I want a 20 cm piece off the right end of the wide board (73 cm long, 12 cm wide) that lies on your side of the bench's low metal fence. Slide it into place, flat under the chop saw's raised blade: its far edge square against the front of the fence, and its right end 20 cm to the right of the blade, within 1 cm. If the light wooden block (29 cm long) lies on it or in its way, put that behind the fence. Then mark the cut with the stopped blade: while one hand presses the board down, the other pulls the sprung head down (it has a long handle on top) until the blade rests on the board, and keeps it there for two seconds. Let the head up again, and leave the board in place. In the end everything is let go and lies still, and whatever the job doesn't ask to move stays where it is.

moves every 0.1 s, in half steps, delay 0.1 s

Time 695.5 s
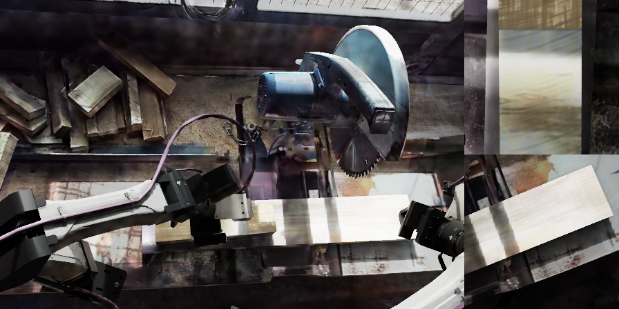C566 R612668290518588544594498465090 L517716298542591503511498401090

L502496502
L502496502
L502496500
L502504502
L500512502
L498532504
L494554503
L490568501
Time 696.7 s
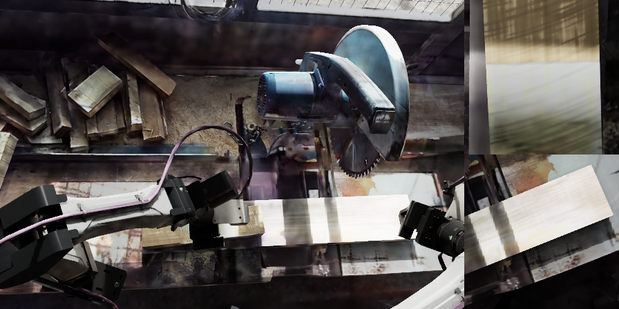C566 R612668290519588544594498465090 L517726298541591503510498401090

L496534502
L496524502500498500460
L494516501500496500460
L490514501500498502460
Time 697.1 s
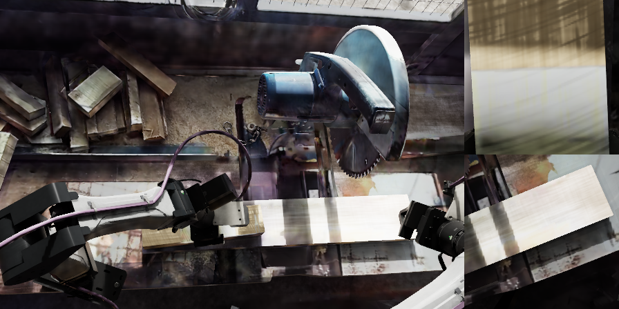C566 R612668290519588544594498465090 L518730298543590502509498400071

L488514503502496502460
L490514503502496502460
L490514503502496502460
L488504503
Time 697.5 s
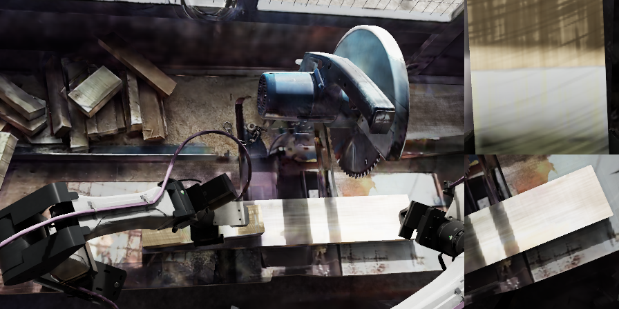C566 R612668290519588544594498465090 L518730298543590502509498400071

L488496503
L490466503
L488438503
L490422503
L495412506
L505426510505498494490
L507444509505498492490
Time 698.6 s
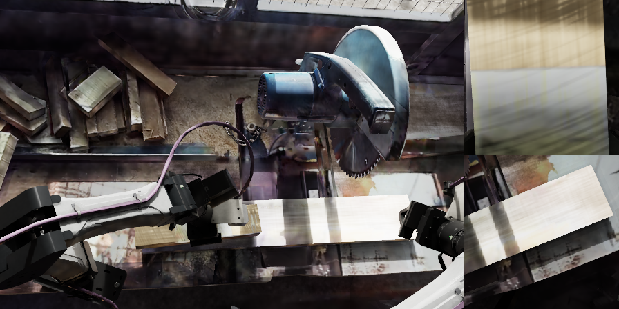C566 R612668290519588544594498465090 L515723297537593500510496401071

L515462513507498487490
L513470511505498490490
L507486507
L503498506
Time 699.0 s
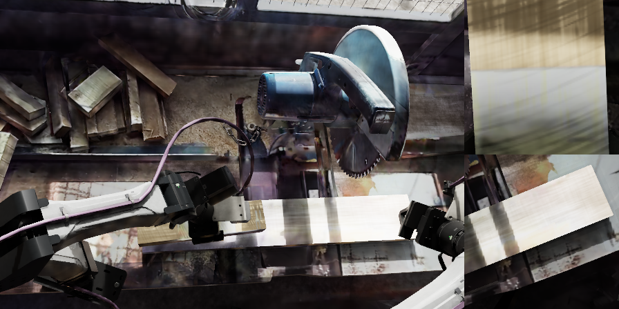C566 R612668290519588544594498465090 L517718298542591503510499401071

L500502504
hold
hold
hold
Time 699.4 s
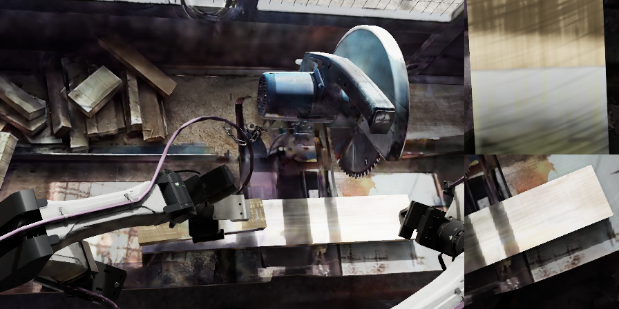C566 R612668290519588544594498465090 L517718298542591503511499401071

hold
L486502505
L471502513
L436502530500498500490
L407506536498498502490
L410512550496488504490
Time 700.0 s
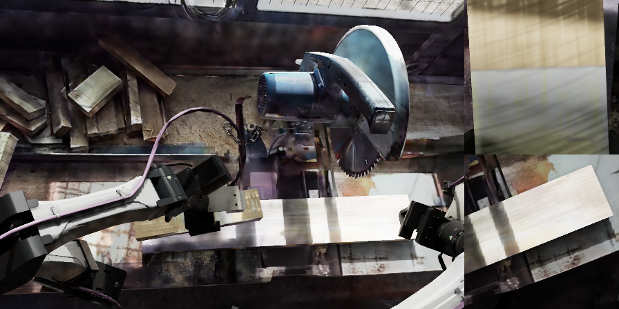C566 R612668290519588544594498465090 L512716304544590507516500401071

L429518558495478506490
L468520571492462505490
L491518585492450503490
L511516603494438501490
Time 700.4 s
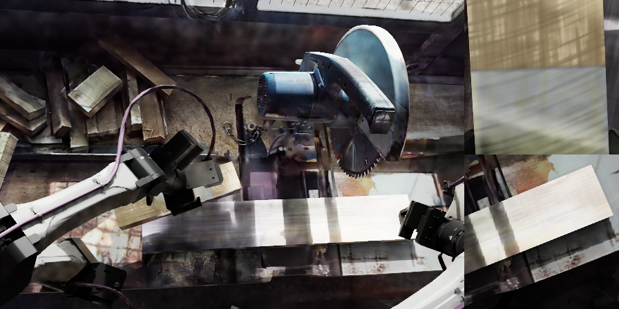C566 R612668290519588544594498465090 L501717316540591514534500406071

L518504621500428498490
L518500633504424496490
L514502635504422498490
L506510642502422500490
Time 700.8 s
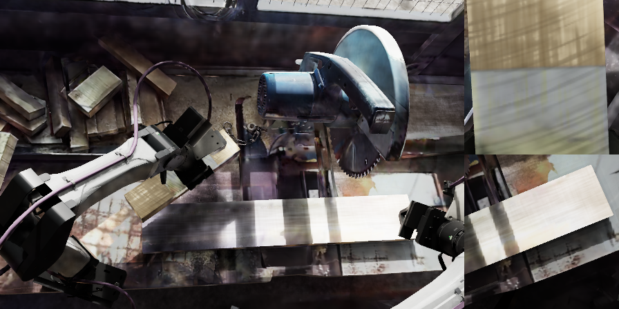C566 R612668290519588544594498465090 L504718337532591527567498426071

L498516645500424502490
L495518647500426502490
L488520646500428502490
L484522642498430504490
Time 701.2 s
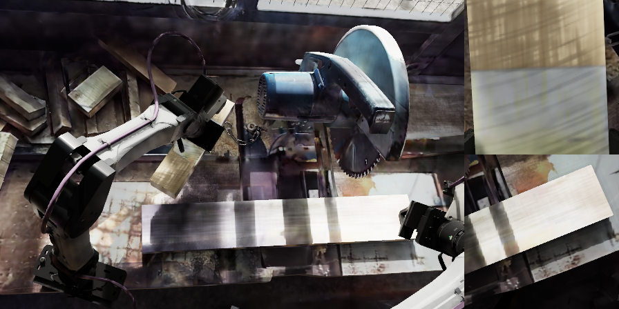C566 R612668290519588544594498465090 L507719362521590538589497455071

L482526638496432504490
L479532630495434506490
L476536618495434508490
L475556582493448509490
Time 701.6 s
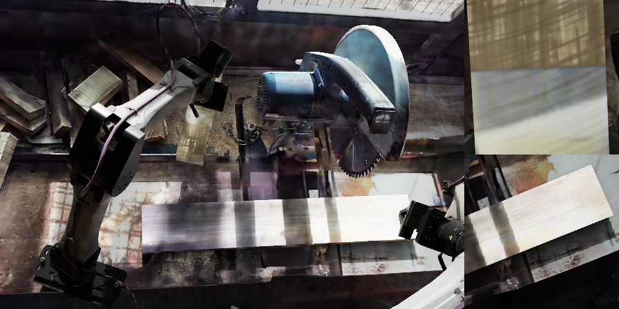C566 R612668290519588544594498465090 L507721388510589544599495486071

L476574550491460511490
L475588510489474511490
L479592494491486511490
L483576489495492510490
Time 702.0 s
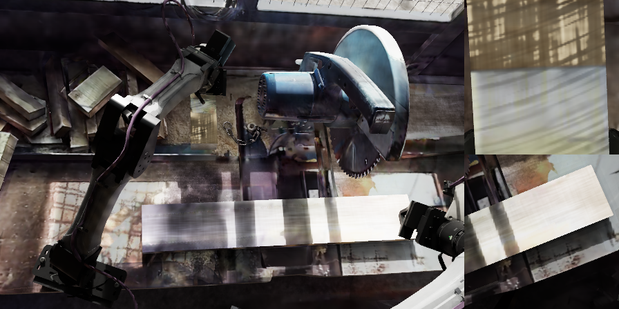C566 R612668290519588544594498465090 L506729395503590543600496501071

L485564493499496508490
L488550499501496508490
L490542497501496508490
L488536497499496510490
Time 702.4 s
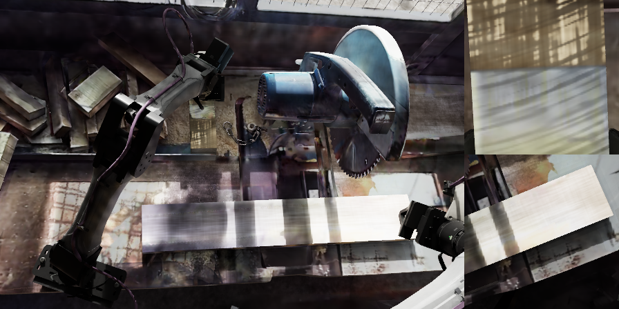C566 R612668290519588544594498465090 L506734395503591542600496503071

L487534493497498510490
L487534491497498510490
L487534491497498510490
L487532491497498510490
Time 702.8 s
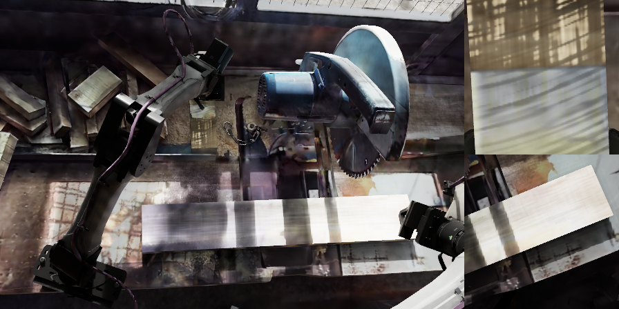C566 R612668290519588544594498465090 L506735395502590543600496504071

L489530491497498508490
L491524491497500506490
L493518491497500506490
L491516491497500506490
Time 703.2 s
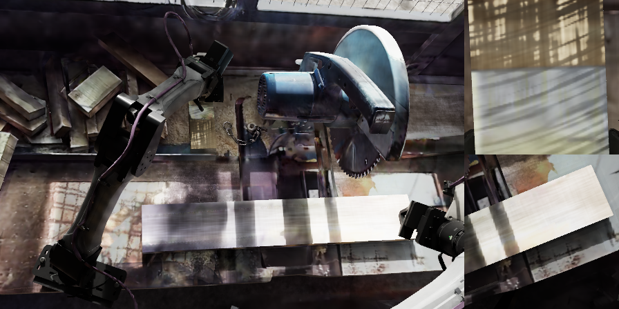C566 R612668290519588544594498465090 L505737395501590543600497505071

L491514491497500506490
L491514493497500506490
L491514493494500505490
L491512493494500505490
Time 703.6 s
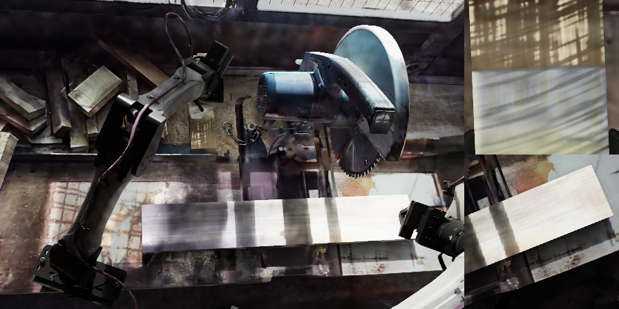C566 R612668290519588544594498465090 L505737395500590543600498505071

L493512493494500505490
L495512490494502505490
L495512490494502505490
L493512493494500505490
L493512493496500504490
L495510494
L495510494
L495510494
L495510494
L495510494
L495510494
L494510495
L495510494
L495510494
L495508494
L494508497496500502519
L496510496496500502519
L495508494496502502517
L512484503501502492500
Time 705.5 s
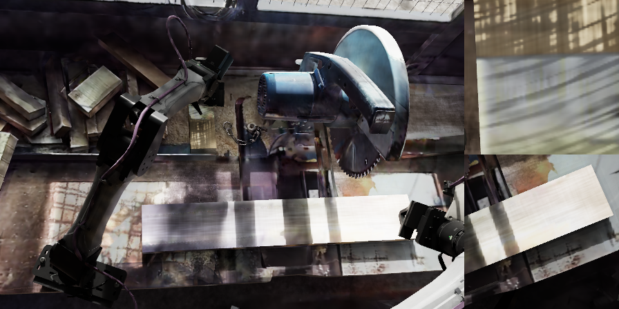C566 R612668290519588544594498465090 L503742393495591540600504505088

L517462513507502487500
L517462515507500487500
L517450511507500489500
L517438507507500489500
L516408497507500489500
L517380486507500489500
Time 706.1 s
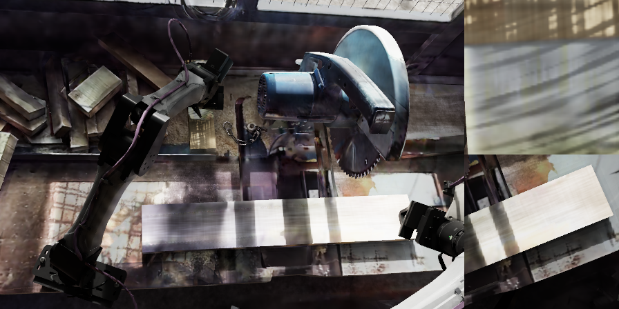C566 R612668290519588544594498465090 L502743392494592539600504505088

L518360456509500489500
L520354430511500489500
L521378392511502489494
L523410370511504491494
